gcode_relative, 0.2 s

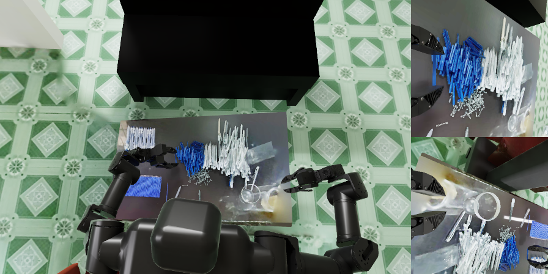R 281 -394 199, -18 54 -82, 95 31 0, 26. L 400 126 60, 15 -69 -71, -98 -21 0, 56. Camera 80 -37 1467, 30 1 -95, 8 -100 1

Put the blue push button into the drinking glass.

T1 G91 G1 X0.0 Y0.0 Z0.0 A0.0 B0.0 C0.0 S25.9
T2 G91 G1 X-28.2 Y-6.2 Z7.6 A-0.4 B0.3 C-1.2 S45.3
